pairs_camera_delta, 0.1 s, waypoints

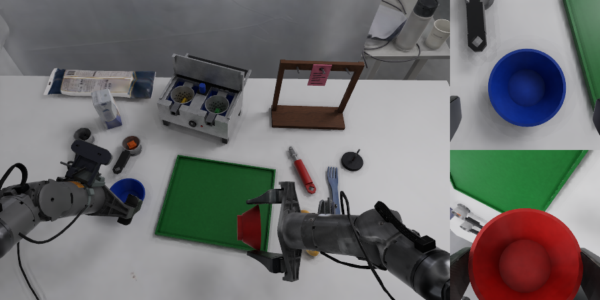R 56 142 615, -70 10 70, 1 99 -14, 83. L -228 92 692, 20 8 98, 91 34 -22, 104. Camera 722, 0 -54 -84

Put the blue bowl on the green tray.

R: position x=+0 y=+0 z=+0 rotation rx=-0.1 ry=-0.2 rz=+0.1 grip=-12 | L: position x=+1 y=-1 z=+2 rotation rx=-0.2 ry=-0.3 rz=-0.5 grip=+1
